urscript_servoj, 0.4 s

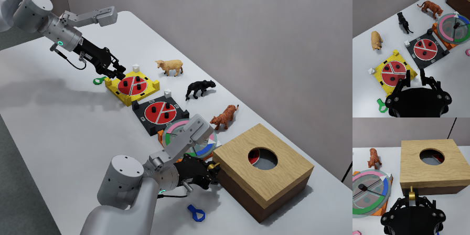R joints 28 38 -53 -102 67 20 -49, 551 -169 69, 87 2 -50, 3 -100 0, 12. L joints -29 52 31 -103 -57 54 -2, 525 198 121, 61 -39 -69, -54 -84 0, 22. Camera 203 -529 717, 41 58 -70, 82 -57 0
servoj([0.4900, 0.6599, -0.9167, -1.7780, 1.1613, 0.3405, -0.8639]) # right
rq_move(212) # right
servoj([-0.5086, 0.9057, 0.5492, -1.7953, -0.9942, 0.9417, -0.0340]) # left
rq_move(175) # left

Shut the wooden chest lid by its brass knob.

servoj([0.4893, 0.6603, -0.9167, -1.7766, 1.1613, 0.3400, -0.8612]) # right
rq_move(148) # right
rq_move(173) # left
